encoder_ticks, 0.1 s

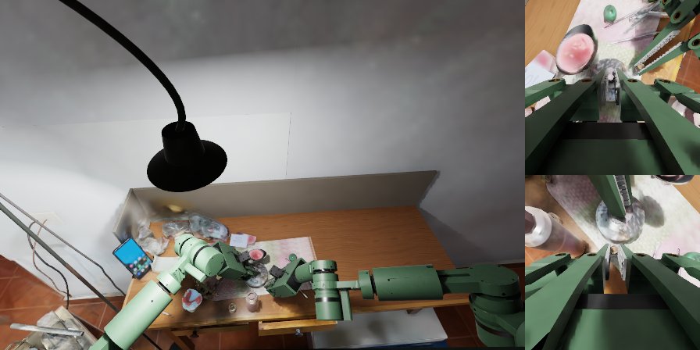R joints 142 -87 -14 74 39 -47 -143, 453 -18 43, 24 35 -91, 82 -58 0, 12. L joints -94 -111 125 -78 0 68 31, 495 34 61, 21 -45 -87, -91 -42 0, 9. Torso joints 368. Base. Camera 111 -1 903, 71 0 -70, -1 -100 -1
3665,1053,1894,2889,2495,1515,420,12,977,788,3467,1161,2042,2817,2401,9,368,0,0,2048

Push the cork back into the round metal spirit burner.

3668,1052,1895,2889,2499,1515,417,1,977,788,3467,1161,2042,2817,2401,0,368,0,0,2048
